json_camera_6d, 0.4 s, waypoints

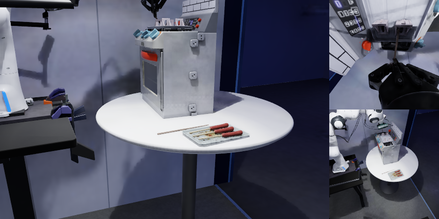R -49 -488 1326, 4 65 76, -96 24 -15, 4. Camera 367, 0 -96 -29
{"arm": {"position": [-0.049, -0.488, 1.326], "rotation": [0.276, 0.722, -0.634, -0.960, 0.236, -0.149], "gripper": 0.004}}

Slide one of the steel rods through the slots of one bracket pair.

{"arm": {"position": [-0.053, -0.488, 1.317], "rotation": [0.274, 0.719, -0.639, -0.961, 0.237, -0.146], "gripper": 0.000}}
